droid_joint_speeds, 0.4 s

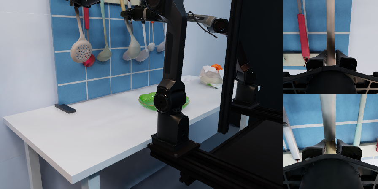R joints 47 119 -119 -86 40 87, 497 37 433, 99 12 3, -13 99 4, 20. L joints 5 91 -94 -22 17 20, 506 300 463, 99 -3 -15, 3 100 0, 23. Camera -402 839 358, 67 -69 -27, -72 -70 1

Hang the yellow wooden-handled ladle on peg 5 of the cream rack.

[0.00, 0.00, -0.01, 0.01, 0.01, -0.02, 1.00, 0.00, 0.00, 0.00, 0.00, 0.00, 0.00, 1.00]
